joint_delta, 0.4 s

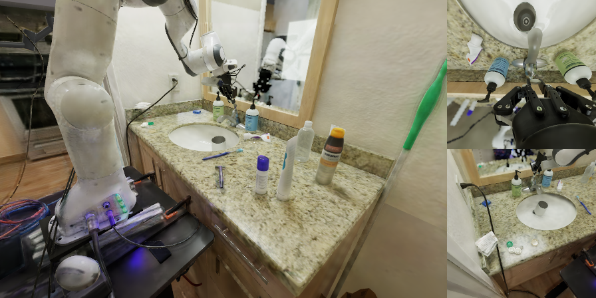R joints -2 21 14 -108 -29 150 40, 712 116 153, 42 -8 -90, 16 99 -2, 28. Camera -101 -568 383, 66 60 -45, 68 -74 1

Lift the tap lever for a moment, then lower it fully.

R494519506532516487482472
